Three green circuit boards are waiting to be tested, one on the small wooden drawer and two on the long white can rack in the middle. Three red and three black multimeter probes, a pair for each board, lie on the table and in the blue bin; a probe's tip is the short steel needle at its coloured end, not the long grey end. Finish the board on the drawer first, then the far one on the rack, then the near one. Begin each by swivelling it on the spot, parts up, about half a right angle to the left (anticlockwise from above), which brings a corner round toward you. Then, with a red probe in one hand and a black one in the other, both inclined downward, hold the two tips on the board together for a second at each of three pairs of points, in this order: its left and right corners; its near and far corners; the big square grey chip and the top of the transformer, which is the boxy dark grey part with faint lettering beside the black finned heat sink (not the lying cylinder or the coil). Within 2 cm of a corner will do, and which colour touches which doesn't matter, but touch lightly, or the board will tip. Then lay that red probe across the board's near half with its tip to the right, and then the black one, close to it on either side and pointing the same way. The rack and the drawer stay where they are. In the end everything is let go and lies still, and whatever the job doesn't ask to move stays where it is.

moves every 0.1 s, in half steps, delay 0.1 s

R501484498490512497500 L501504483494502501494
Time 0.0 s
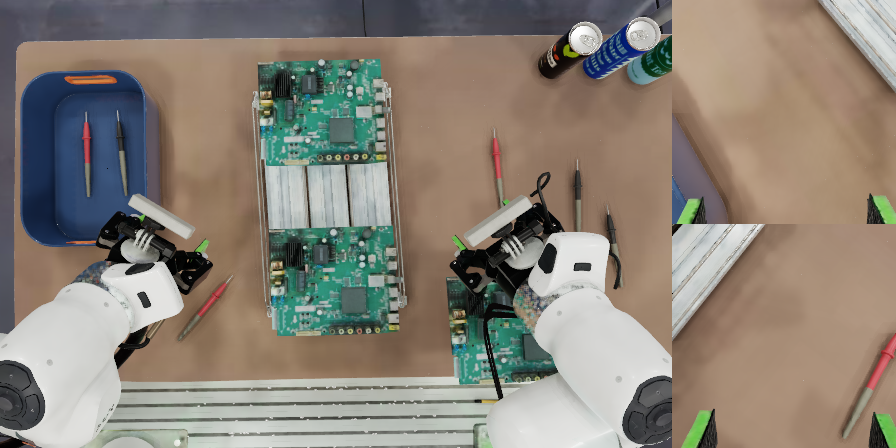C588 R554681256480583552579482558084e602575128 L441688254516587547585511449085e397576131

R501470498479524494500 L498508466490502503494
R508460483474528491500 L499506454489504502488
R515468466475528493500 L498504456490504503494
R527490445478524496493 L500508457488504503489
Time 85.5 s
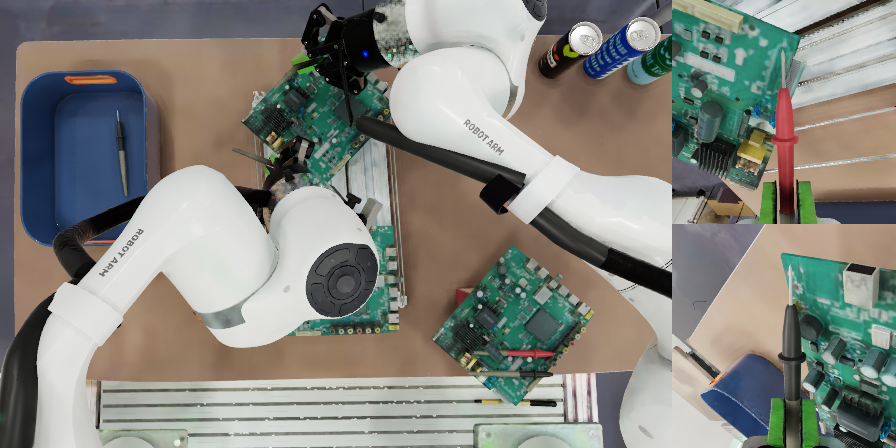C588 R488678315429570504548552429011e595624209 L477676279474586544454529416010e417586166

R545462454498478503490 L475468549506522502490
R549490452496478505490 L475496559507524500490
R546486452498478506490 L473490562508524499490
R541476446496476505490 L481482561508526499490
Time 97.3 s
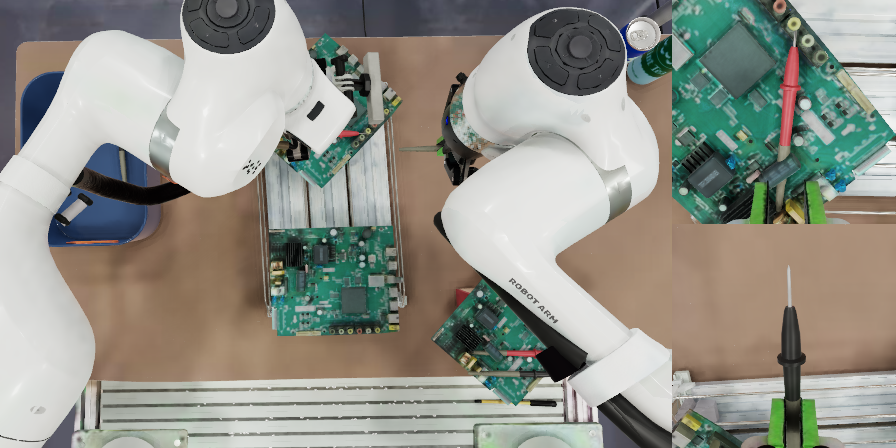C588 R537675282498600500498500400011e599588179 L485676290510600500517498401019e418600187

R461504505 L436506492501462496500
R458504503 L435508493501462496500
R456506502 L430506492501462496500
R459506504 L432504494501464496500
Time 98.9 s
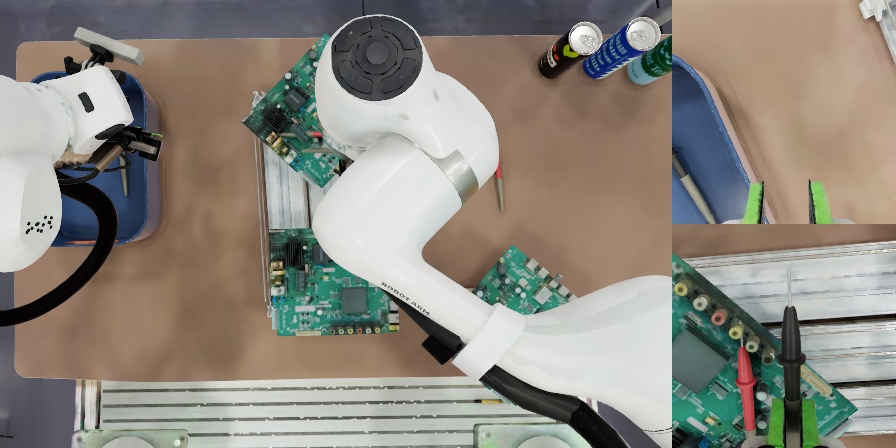C588 R503678282497600500498500400011e584602192 L428678286514597518596491472024e401581161

R459512504 L432504494504462498500
R462518504 L434504495504462498500
R482514507 L461502498503478500500
R490520503 L467510497503482500500
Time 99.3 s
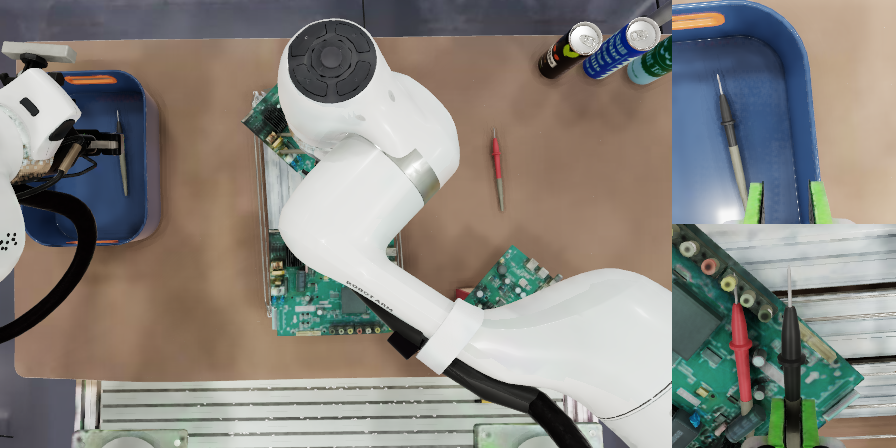C588 R495681282497600500498500400011e579606194 L415679285511597523599490495024e399580157

R496522502 L466512499503480500500
R493528502 L454514498504478501500
R492520504 L474508495502488501500
R498514503 L494512498
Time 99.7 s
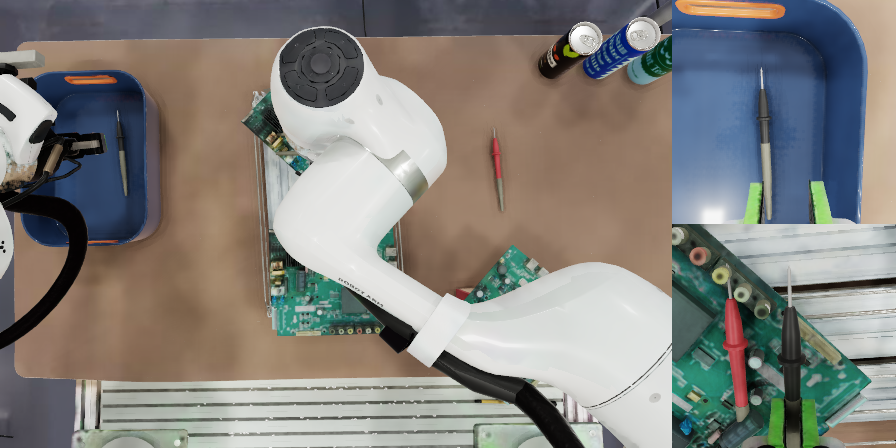C588 R494685282498600499498499400011e578608195 L409681285508596526599489507024e398580157

R500512503 L499520502500498500500
R502518501 L496524502
R500518503 L495518504
R500514503 L496514502503498500500
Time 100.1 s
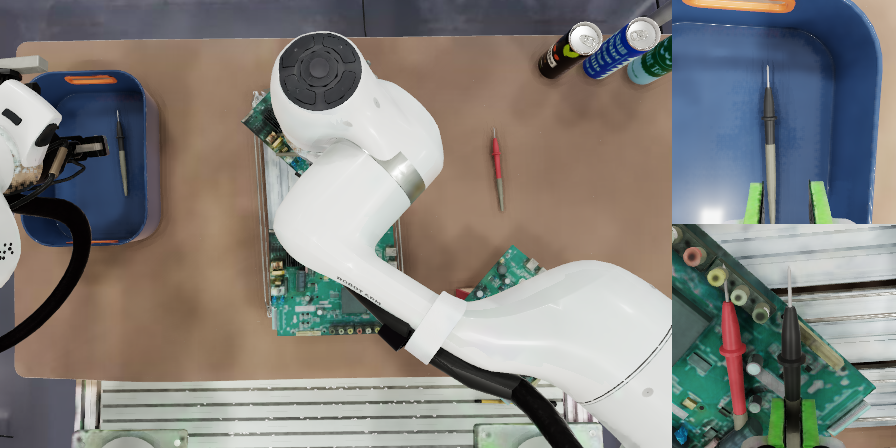C588 R494687282498600499498499400011e578608195 L409685285508596526599490508024e398580157

R500512503 L496514502
R499512502 L497518500
R500512503 L497514500500498500500
R500510503 L498506503
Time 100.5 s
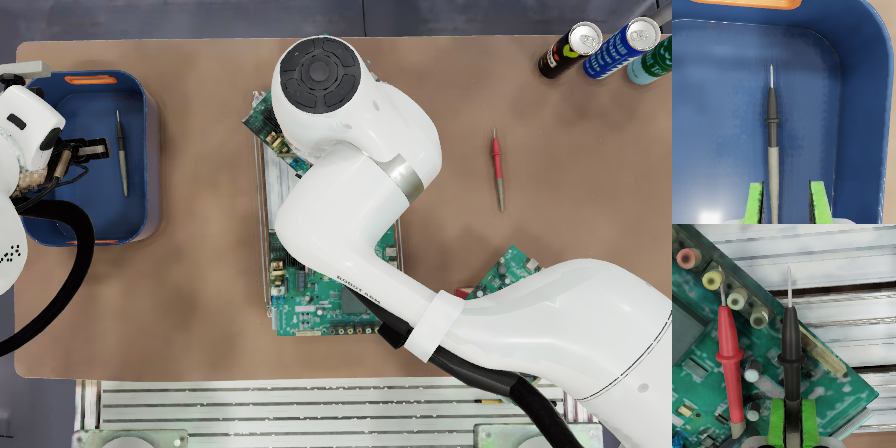C588 R494689282498600499498499400011e578608195 L408688284508596526599489509024e398580158

R500506503
R499504502
hold
hold
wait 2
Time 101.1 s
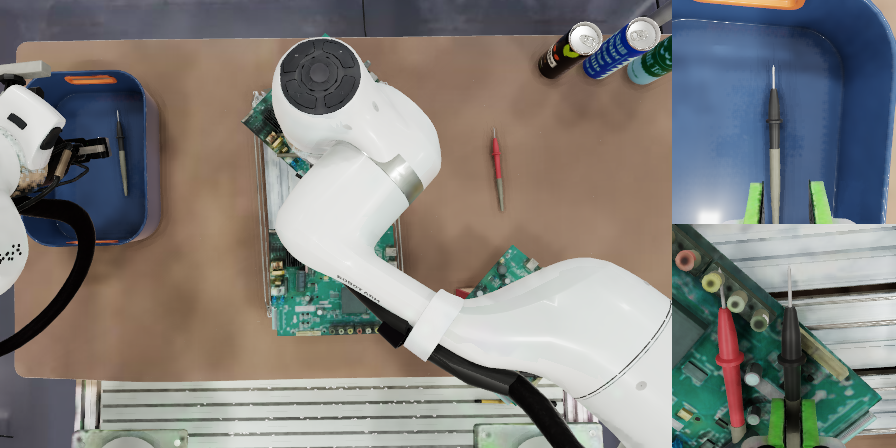C588 R494689282498600500498500400011e578609196 L408688285508596526599489509024e398580159

hold
hold
hold
hold
R500500500500500500514
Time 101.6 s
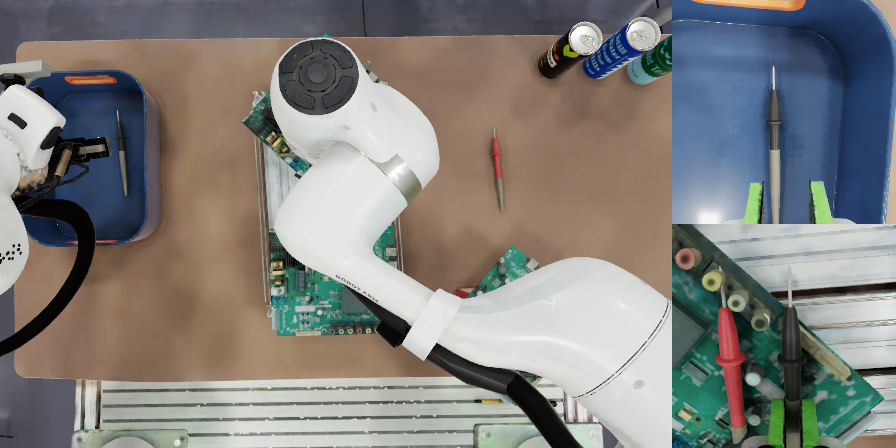C588 R494689282498600500498500400011e578609196 L408688285508596527599489509024e398580159

R500500500500500500509
R501500498500500500509
hold
hold
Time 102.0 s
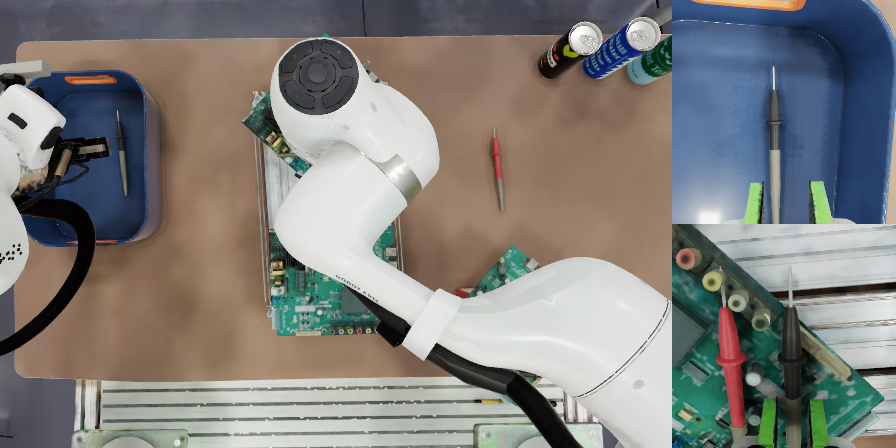C588 R494690282498600500498500400019e578609196 L408688285508596527599489509024e398580159

hold
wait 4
R500454500500498500500
R501410496
R507414475498482499500
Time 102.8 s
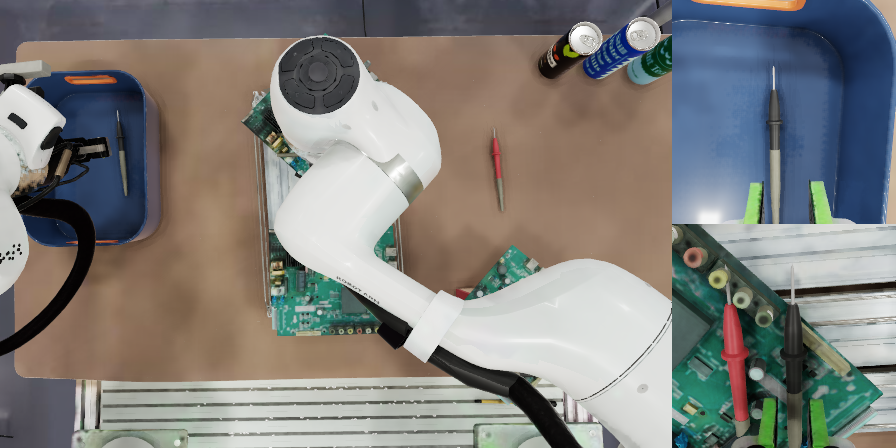C588 R494681283498600501498501400019e579607194 L408688285508596527599489509024e398580159

R509458454498466499500
R512506451500462500506
R515506454500462503506
R516498449500462500507
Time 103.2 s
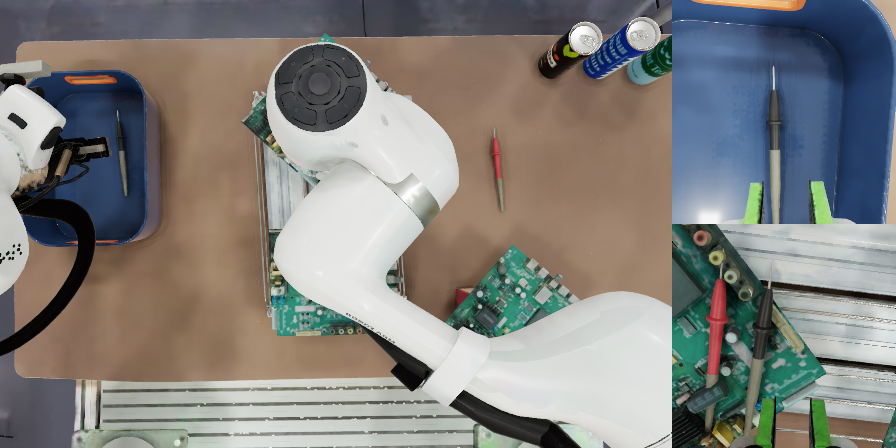C588 R496676273499600500525500403026e582600189 L408688285508596527599489509024e398580159

R513500447500460500500
R512504448500460500506
R513502450499462502500
R515500451499462502507
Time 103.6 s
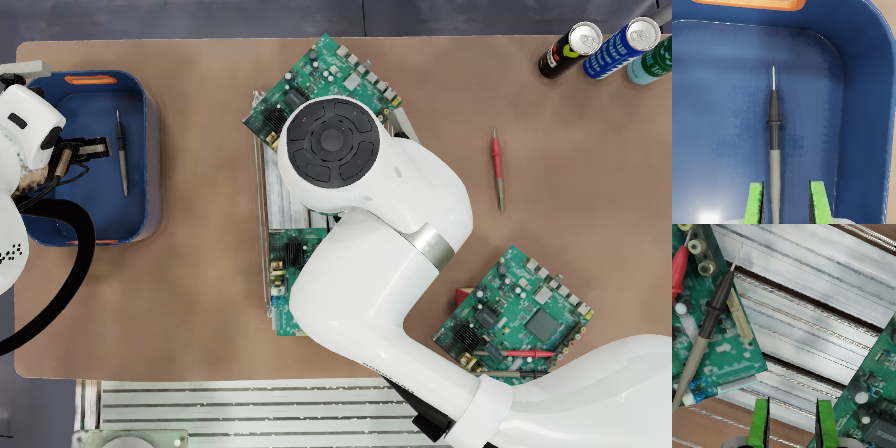C588 R499677263499600499552500414032e587592182 L408688285508596527599489509024e398580159

R512500451500460500500e509468454
R513502450500460500506e505468451
R512500448500460500500
R513500450502462501505
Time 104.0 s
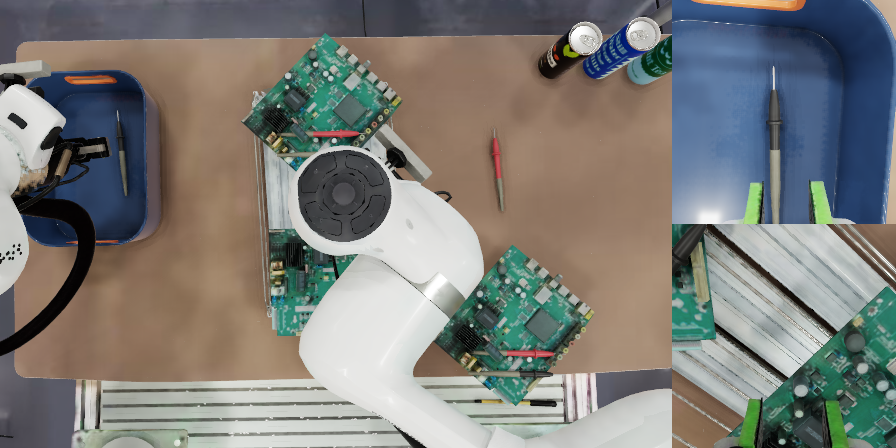C588 R501677252500600499575499433039e589586173 L408688285508596527599489509024e398580159

R513502452500462503500
R513502450499462502505
R513500450500460500500
R512500451500460500506
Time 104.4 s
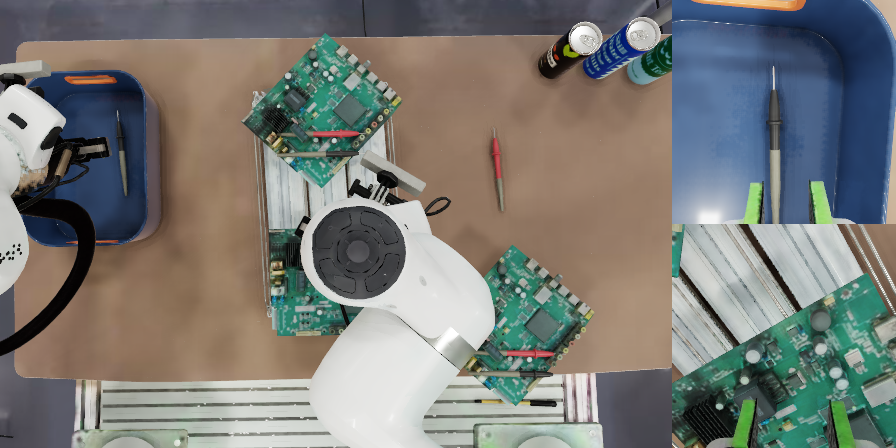C588 R504677242500600499591499457044e590581163 L408688285508596527599489509024e398580159

R512500448502462501500
R509500454500464503507
R509498462500470503500
R507498470499476502500
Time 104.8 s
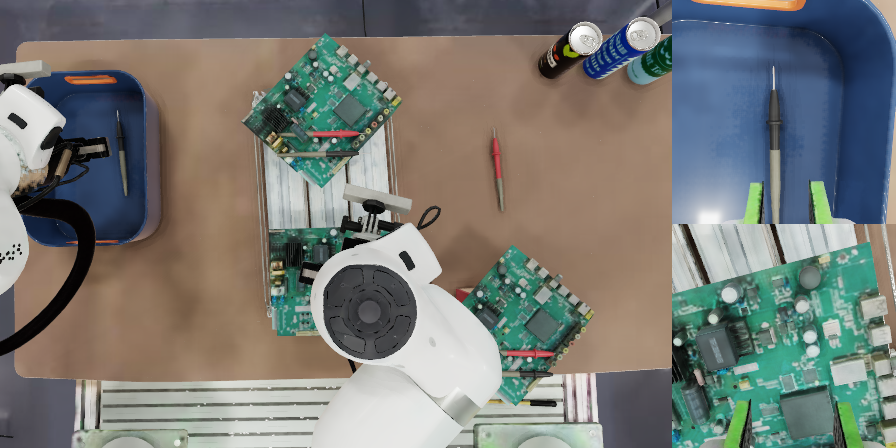C588 R507677233500600500598500482051e589578152 L408688285508596527599489509024e398580159

R502498484500486500500
R500500487500490500500
R501500486500488500500
R502498484499486502500
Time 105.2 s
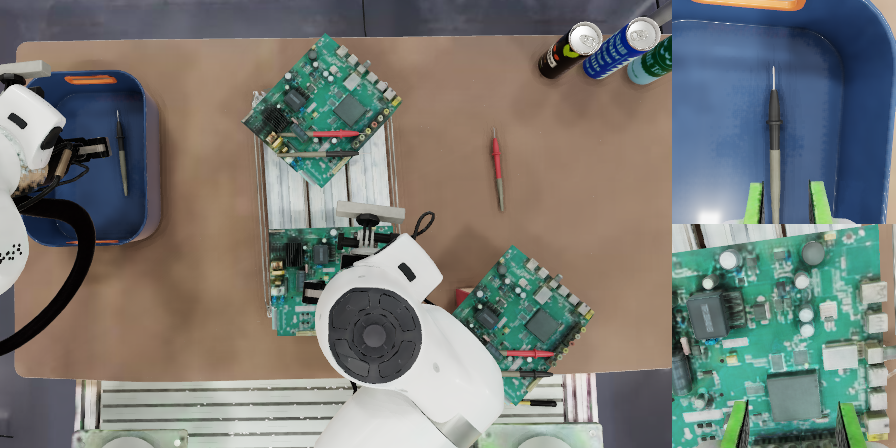C588 R508678229501600500600499492051e588577147 L408688285508596527599489509024e398580159

R501496486500488503500
R501498486500488503500
R502500487500488500500
R500498487500490500500
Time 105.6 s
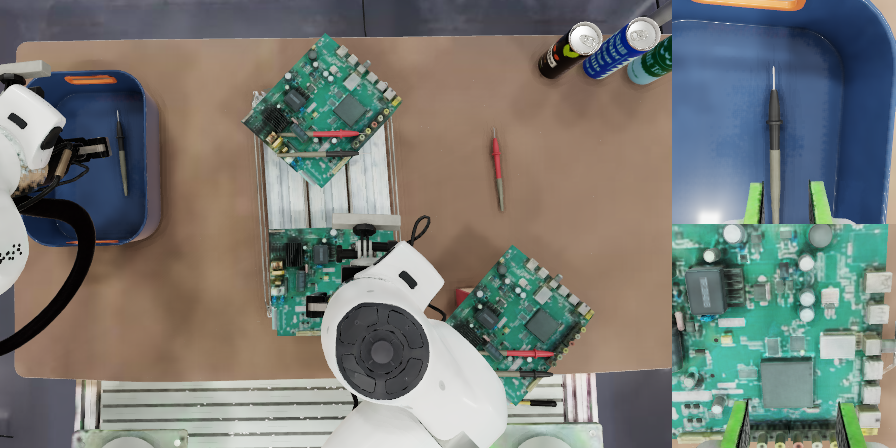C588 R509678226500600500600500500051e587577143 L408688285508596527599489509024e398580159

R498496493
hold
hold
hold
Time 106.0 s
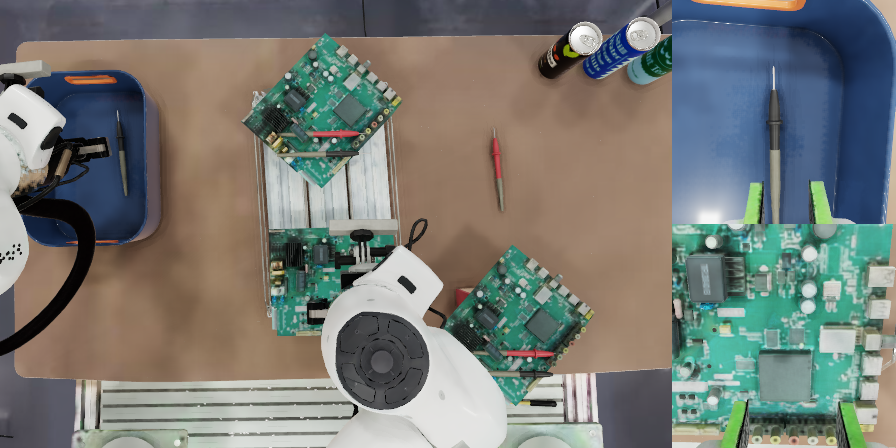C588 R509678225500600500600500502051e586577141 L408688285508596527599489509024e398580159

hold
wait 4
R498522499
R500540497
R497538500
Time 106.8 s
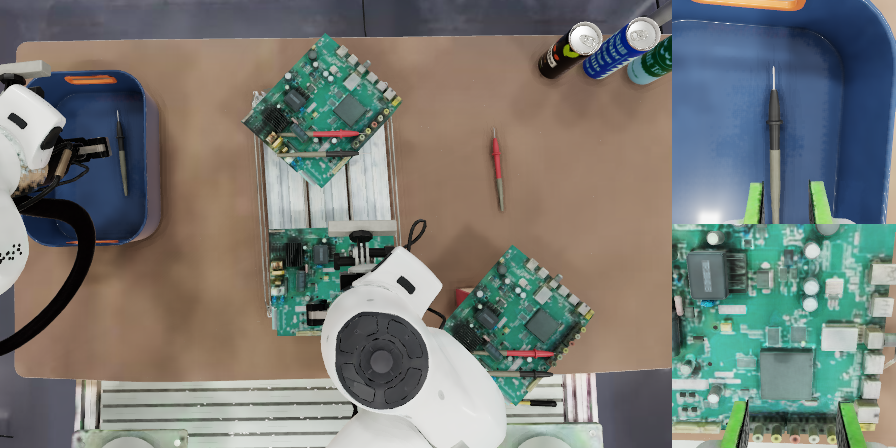C588 R509681225500600499600500503051e587577142 L408688285508596527599489509024e398580159

R496530502
R496522502
R496528499
R497524500
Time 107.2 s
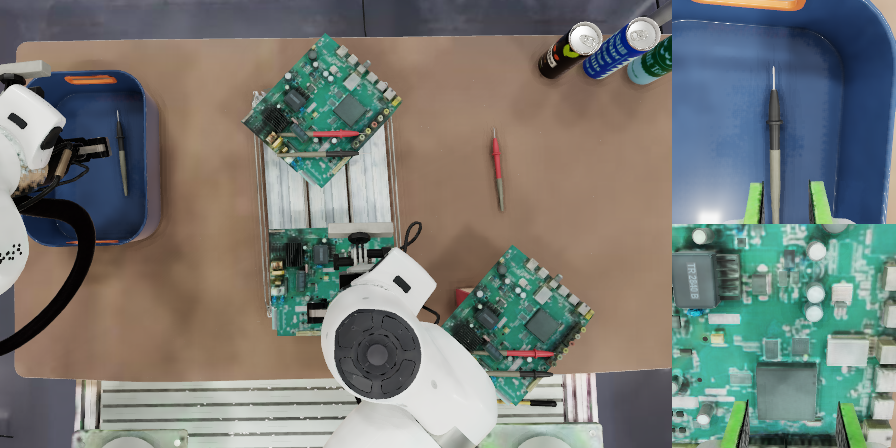C588 R508686225500600499600500503051e587577145 L408688285508596527599489509024e398580159

R497516500
R497516500
R496518502
R498520503
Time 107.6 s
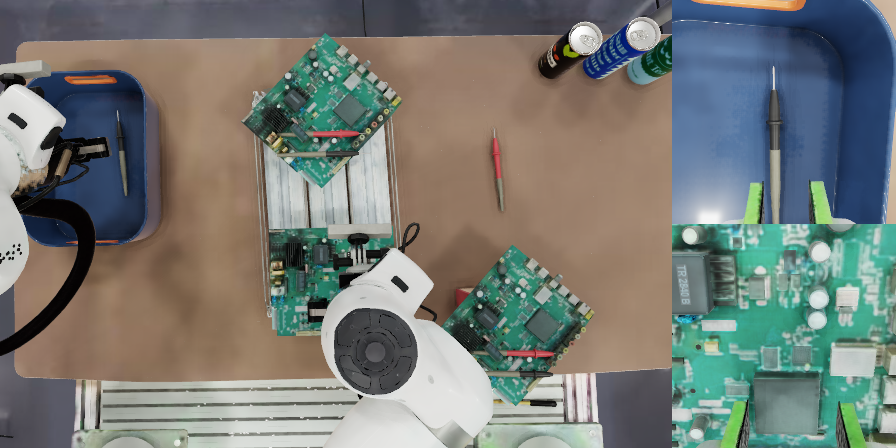C588 R508689225500600500600500503051e587577147 L408688285508596527599489509024e398580159

R499518502
R497510500
R497504500
R496500502
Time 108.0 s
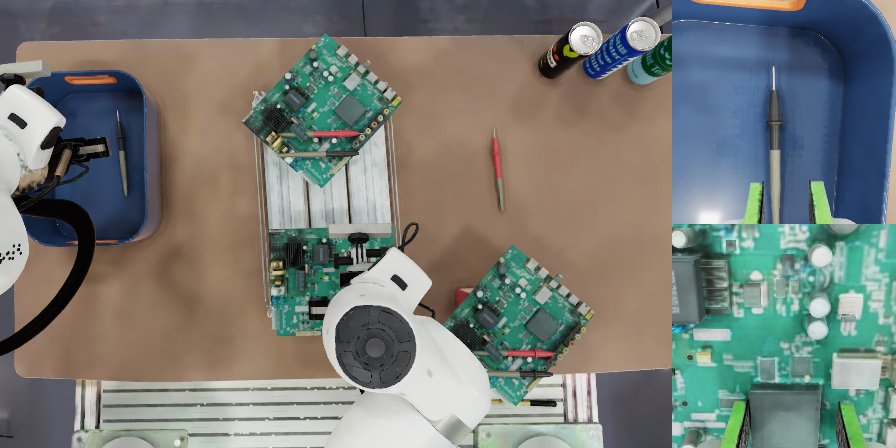C588 R508691225500600500600500503051e588578149 L408688285508596527599489509024e398580159

hold
hold
hold
hold
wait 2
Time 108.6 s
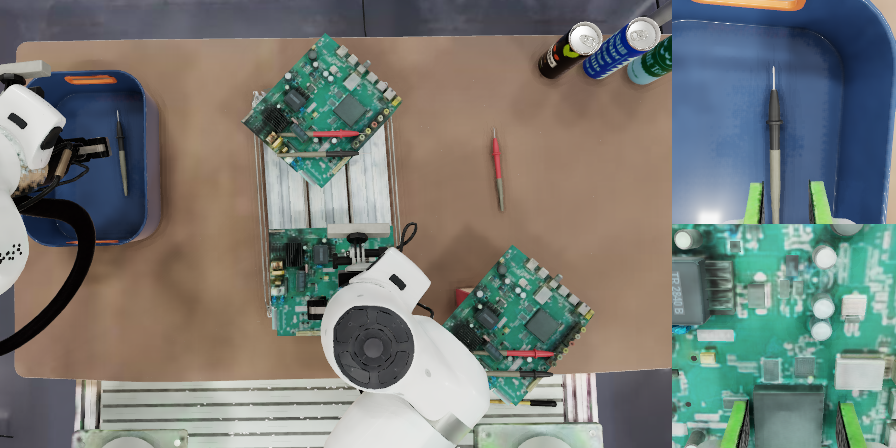C588 R508691225500600500600500503051e588578150 L408688285508596527599489509024e398580159

hold
R500502500500498500460
R500502500500498500460
R500500500500500500460
R501500498500500500462
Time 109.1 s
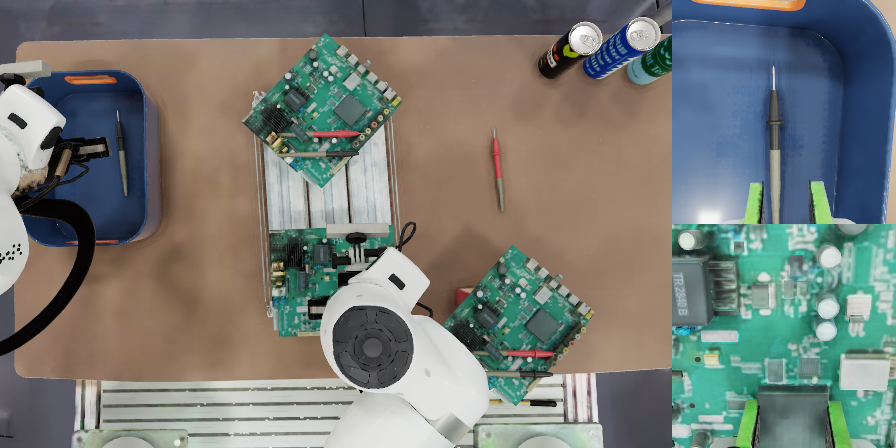C588 R508691225500600500600500503038e588578150 L408688285508596527599489509024e398580159

R501500498500500500462
R501500498500500500462
hold
hold
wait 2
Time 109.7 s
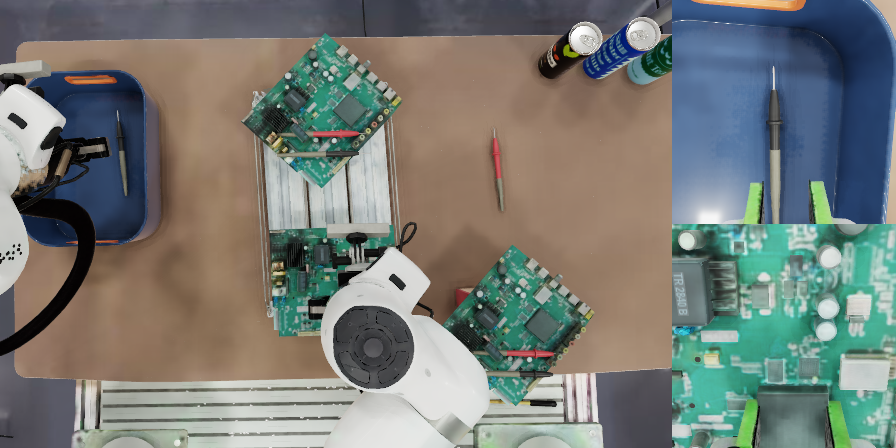C588 R508691225500600500600500503038e588578150 L408688285508596527599489509024e398580159

R502496501500494500490
R502494504500488500490
R506494509500476500490
R508494513500464500490
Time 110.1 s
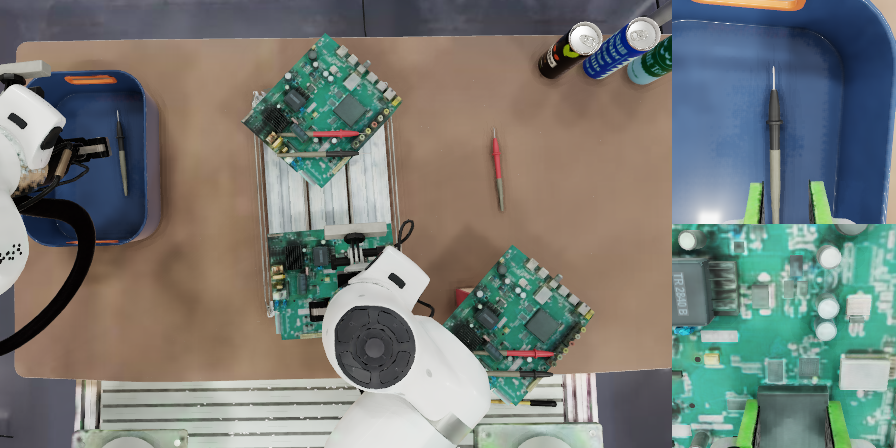C588 R508691225500600500599500513038e588578149 L408688285508596527599489509024e398580159

R509496517500460500490
R508496519500462500490
R504498518500462500490
R503498520500460500490
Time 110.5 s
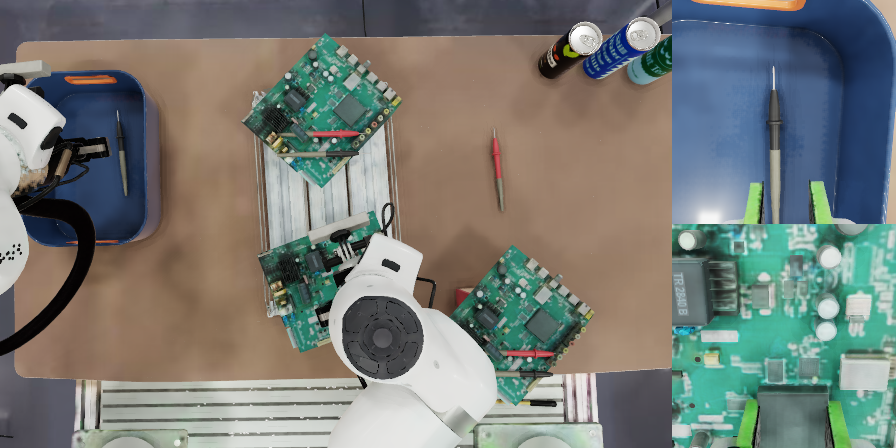C588 R510691228500600500591500541038e588578150 L408688285508596527599489509024e398580159

R503498520500460500490
R503496520500462500490
R499498517500468500490
R498498516500472500490
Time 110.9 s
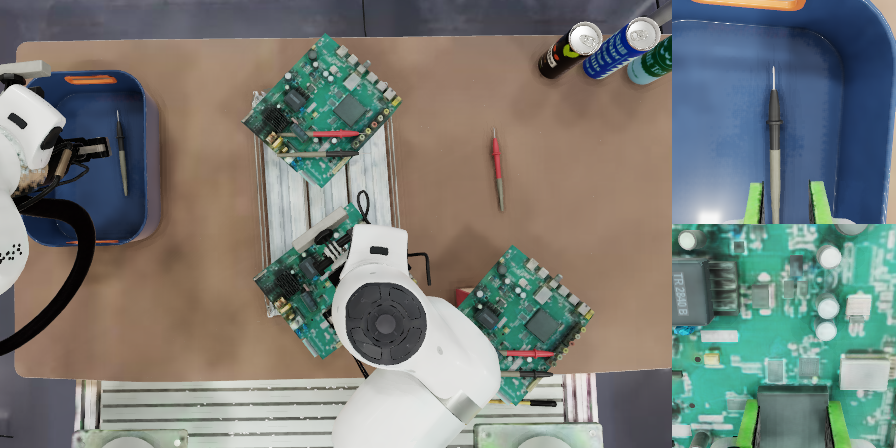C588 R511691231500600500576500565038e589578153 L408688285508596527599489509024e398580159

R499502512500480500490
R498502509500486500490
R498500506500492500490
R496500505
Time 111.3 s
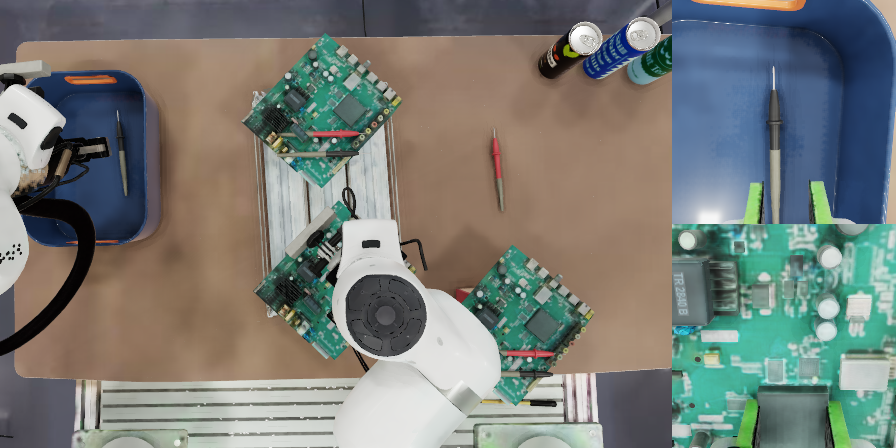C588 R511691232500600500568500573038e589579155 L408688285508596527599489509024e398580159

R498500503
hold
R499500502500500500514
R499500502500500500513
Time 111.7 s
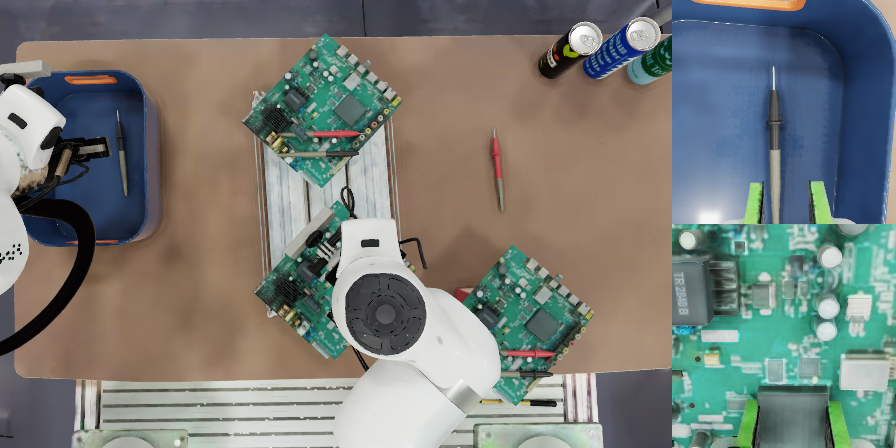C588 R511691232500600500568500573038e589579155 L408688285508596527599489509024e398580159

R499500502500500500513
R499500502500500500507
hold
hold
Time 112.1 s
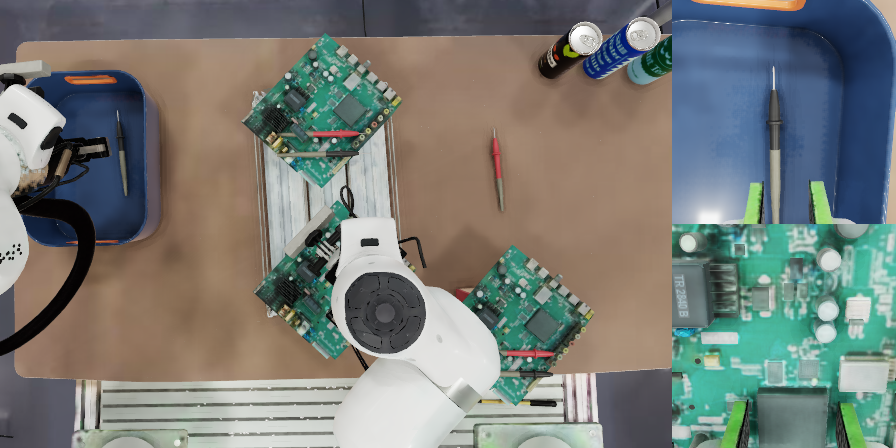C588 R511691233500600500568500573051e589578153 L408688285508596527599489509024e398580159

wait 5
R502456501
R503414502
R526414515502510501500
R548452526500516503500
R549492532502514504500
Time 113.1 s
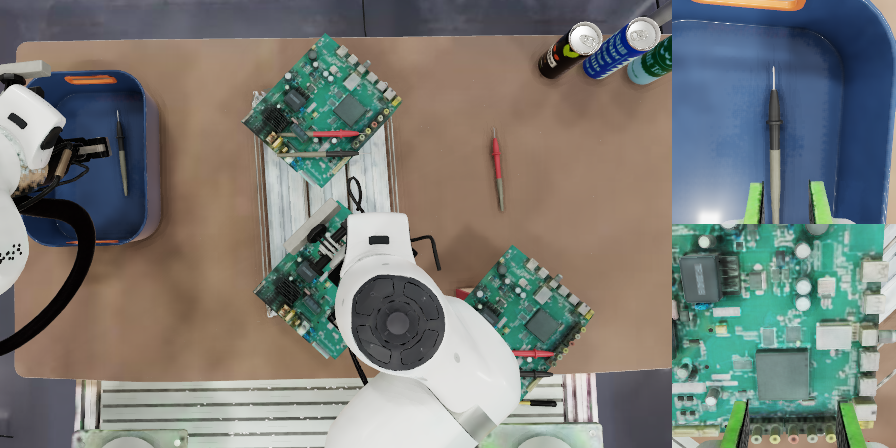C588 R515677236500600502573499568051e588577146 L408688285508596527599489509024e398580159

R546498535504514505494
R547498531505516504494
R553504533505516504495
R554506538504516505500
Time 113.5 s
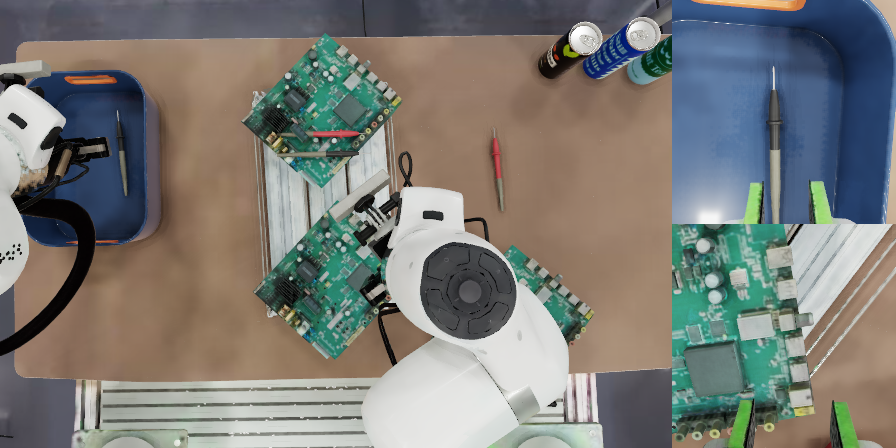C588 R526677243497600504580500560045e589577144 L408688285508596527599489509024e398580159

R552504537505518504500
R552502534506518502500
R552504534506518502494
R553504536505518504494
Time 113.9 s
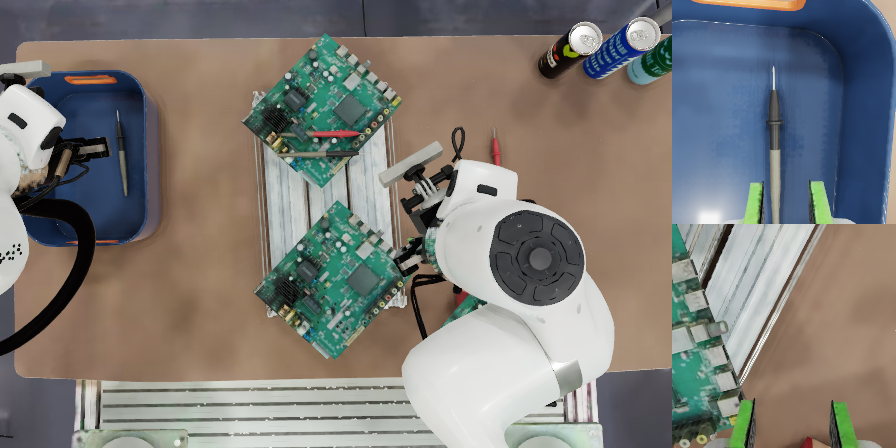C588 R536678251496600507587500549043e590576144 L408688285508596527599489509024e398580159

R553504536505516504495
R552504537505516504500
R551506536506518502500
R552506537506518502500
